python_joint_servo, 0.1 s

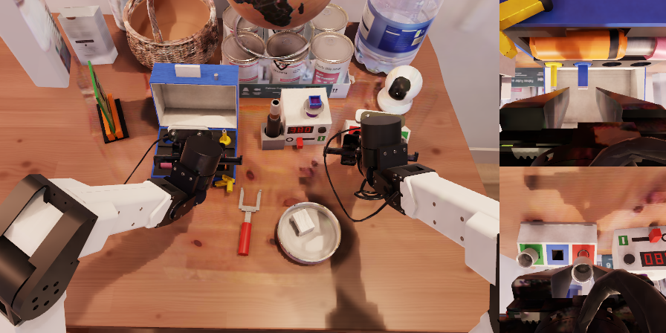R joints 13 102 57 3 16 12, 455 -226 94, 75 -7 -66, 8 100 -1, 26. L joints -34 113 58 21 -27 -18, 458 101 73, 87 0 -50, 0 100 0, 30. Camera 4 -3 778, 49 1 -87, 3 -100 1
right.servo_j([0.225, 1.777, 0.986, 0.051, 0.273, 0.202])
right.gripper.move(0.026)
left.servo_j([-0.600, 1.973, 1.010, 0.373, -0.479, -0.322])
left.gripper.move(0.030)

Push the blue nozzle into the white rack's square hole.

right.servo_j([0.225, 1.778, 0.991, 0.060, 0.276, 0.205])
right.gripper.move(0.014)
left.servo_j([-0.599, 1.976, 1.014, 0.369, -0.477, -0.324])
